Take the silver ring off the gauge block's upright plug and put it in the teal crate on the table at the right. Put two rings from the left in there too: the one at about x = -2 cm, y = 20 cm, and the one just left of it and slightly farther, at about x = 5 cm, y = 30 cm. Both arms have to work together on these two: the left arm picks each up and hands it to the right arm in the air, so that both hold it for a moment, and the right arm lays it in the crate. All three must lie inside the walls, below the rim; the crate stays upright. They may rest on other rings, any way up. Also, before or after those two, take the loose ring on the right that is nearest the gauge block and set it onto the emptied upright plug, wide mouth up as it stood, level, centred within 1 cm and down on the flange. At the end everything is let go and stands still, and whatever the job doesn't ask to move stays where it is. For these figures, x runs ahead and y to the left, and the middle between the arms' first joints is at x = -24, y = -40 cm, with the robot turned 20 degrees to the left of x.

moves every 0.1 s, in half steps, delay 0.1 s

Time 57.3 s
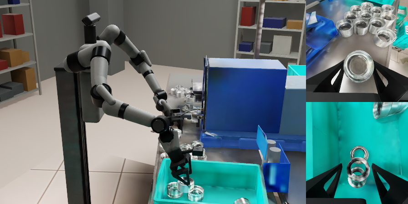C519 R534689561547588491482500402080e443612602 L529701693526562426406499465067e473612776

R494502497 L509492505
R494502497 L509492505
R496502498 L508492501
L506494499
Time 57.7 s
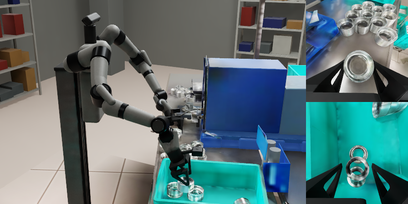C519 R533689561547588491481500402080e443612602 L529701694527562427407499464067e473611777

L502496498
L502496498
L502496498
hold
hold
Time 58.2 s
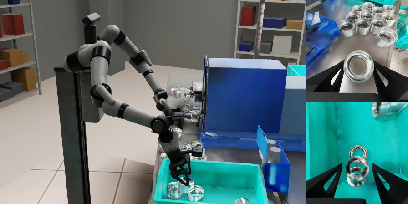C519 R533689561546588491481500402080e443612602 L530701694528562427407499464067e473610777

hold
R500490500 L500480502
R500480500 L502460502
R502458498 L516446541500490498490
R504444498 L528448578502478500490
R504438496 L533454605504470502490
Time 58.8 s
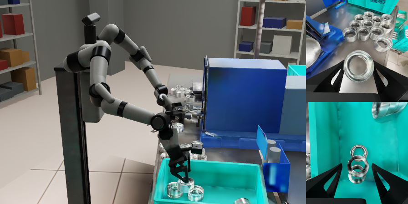C519 R532685562545589491481500402080e441610600 L532691697531560426408499460067e472605781

R503436494 L533454605504470502490
R502430496 L530450595502472500490
R498430496 L532450595504472500490
R492434497 L534448599504470502490
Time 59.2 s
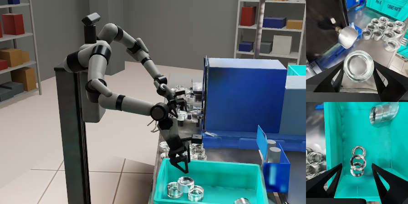C519 R532674562545589492481500402080e438605598 L539681716545561435418499442067e466595789

R485438495 L536444599502470500490
R484442498 L538442597502470500490
R484442498 L536444597502470500490
R488448497 L530452581502476500490
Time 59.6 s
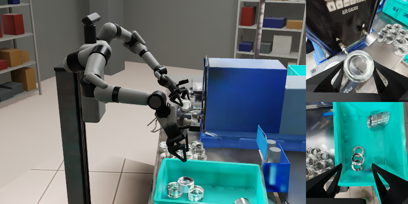C519 R529661562546588491481500402080e434599595 L546670734558561446432499426067e461586794

R492458497 L525462568502480500490
R496478498 L518490554502488500490
R500492500 L514508543
L509518533
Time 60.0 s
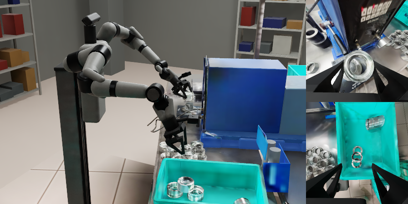C519 R528655562546588491481500402080e432594594 L551663745564561453441499419067e457581796

L502524524
L499526512
L501526508
L501522510
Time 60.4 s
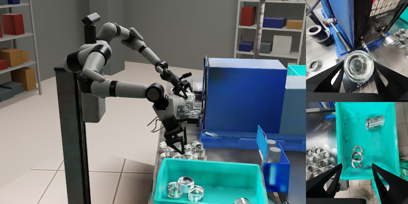C519 R528655562546588491481500402080e432594594 L553667751565561455443500418067e458583796

L500520502
L500516502
L500516502
L498516504
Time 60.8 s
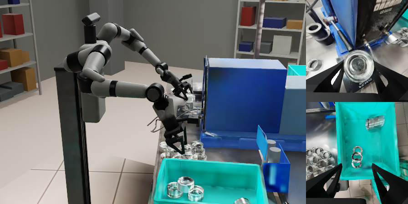C519 R528655562546588491481499402080e432594594 L553669752565561455443500418067e458584796

L498518502
L498514500
L500510498
L500506498
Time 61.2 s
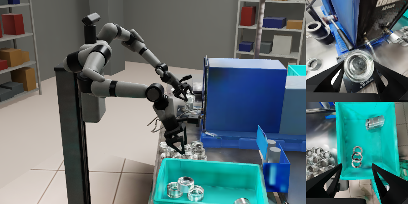C519 R528655562546588491481499402080e432594594 L553671752565561455443500418067e458585796

L500506498
L498506500
L498506500
L498504500
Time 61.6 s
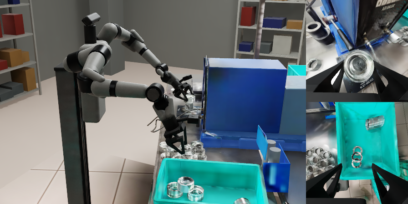C519 R528655562546588491481499402080e432594594 L553671752564561454442500418067e459585796

L498504500
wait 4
L502502496
L503506494
L505508493
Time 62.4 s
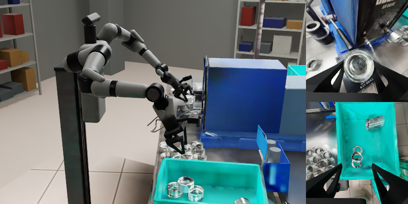C519 R528655562546588491481499402080e432594594 L553671752564562454442500419067e459586795

L505508493
L506506495
L504506498
L500510500
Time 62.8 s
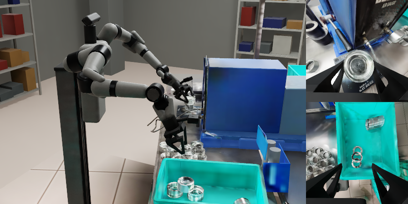C519 R528655562546588491481499402080e432594594 L554673750564561454442499419067e460587795

L498512502
L500514502
L502512502
L502510500
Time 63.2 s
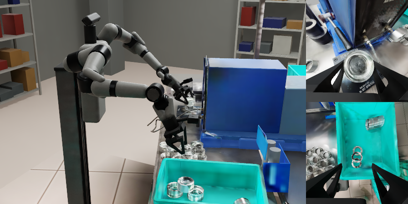C519 R528655562546588491481499402080e432594594 L554675751564562454442499419067e461588794

L500510500
L500510500
L500512502
L500508500
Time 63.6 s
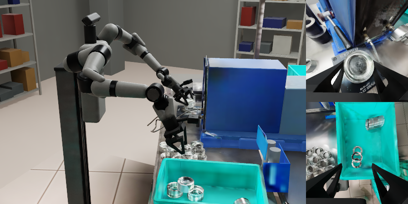C519 R528655562546588491481499402080e432594594 L554677751564562454442499419067e461590794

hold
hold
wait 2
L502510500
L502520502
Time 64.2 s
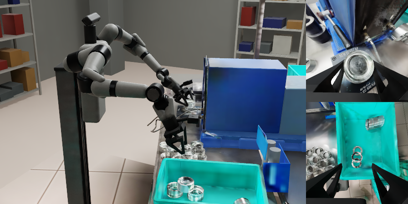C519 R528655562546588491481499402080e432594594 L554678751564562454442499419067e461591794

L500526500
L498524500
L500516498
L500512500
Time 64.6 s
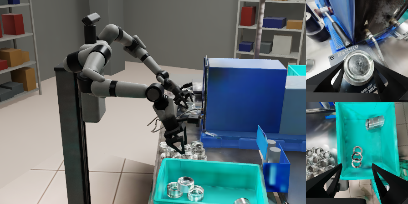C519 R528655562546588491481499402080e432594594 L554682751564562454442499419067e462593793

L500506502500500500521
L496506502500500502521
L498504502500500502518
L492510503
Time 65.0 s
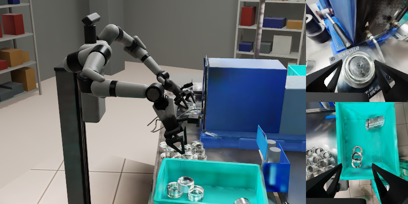C519 R528655562546588491481499402080e432594594 L555682751565560454442500419085e463594793

L492512501
L492512501
L494508501
L494490503
L496472502
L490436503
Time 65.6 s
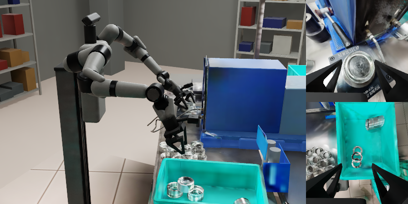C519 R528655562546588491481499402080e432594594 L555681750564561454442500419086e462593793

L486412520
L483416528
L483432528
L484470516
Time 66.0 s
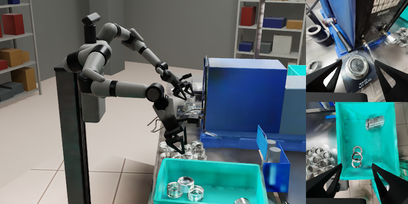C519 R528655562546588491481499402080e432594594 L552666752564561453441500419086e458583796

L491492507
L494502503
L494504501
L494504501
L496502502
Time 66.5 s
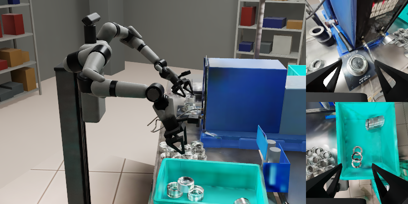C519 R528655562546588491481499402080e432594594 L551664753564561454441500419086e455580797

hold
hold
hold
hold
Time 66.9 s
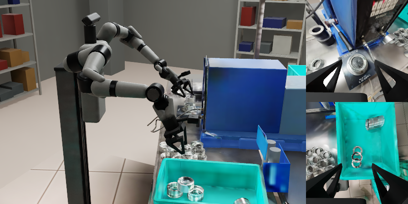C519 R528655562546588491481499402080e432594594 L551664753564561454442500419086e455580797

hold
hold
hold
hold
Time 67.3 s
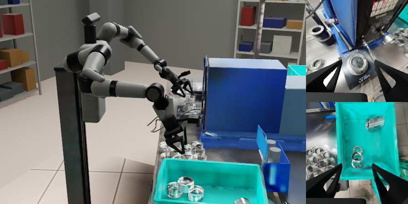C519 R528655562546588491481499402080e432594594 L551664753564561454442500419086e455580797

hold
hold
hold
hold
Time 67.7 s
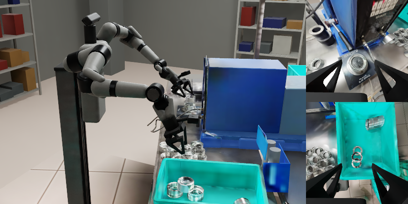C519 R528655562546588491481499402080e432594594 L551664753564561454442500419086e455580797

done
